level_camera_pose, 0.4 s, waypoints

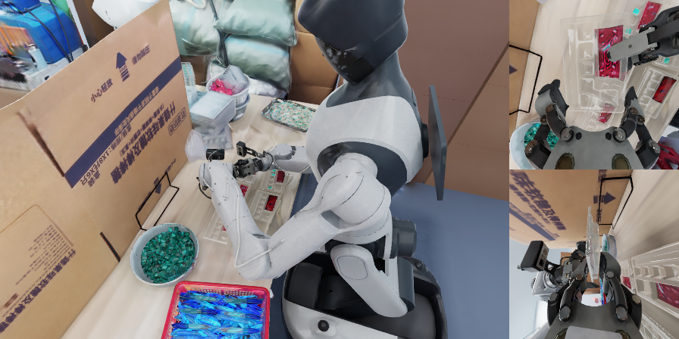R -117 900 844, -95 5 -30, 5 100 2, 15. L -143 901 786, -8 82 57, 100 7 4, 107. Camera 1027, 0 72 69, 100 1 0
R471725461405505470505600502015 L464725447492582557600507504107

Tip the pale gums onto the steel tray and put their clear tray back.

R471725461405505470505600502034 L464725447492582557600507504104
